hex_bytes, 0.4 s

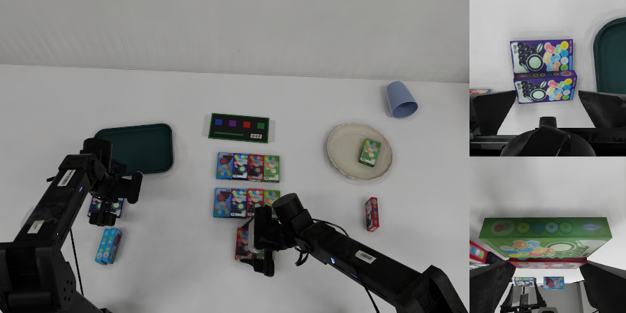R 38 866 213, -71 70 3, -5 0 -100, 81. L -314 852 327, -5 99 10, 8 -10 99, 87. Camera 883, 1 88 48, 100 -1 0

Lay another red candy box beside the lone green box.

86D80379F80080080022781A7FA84D9048127AC000
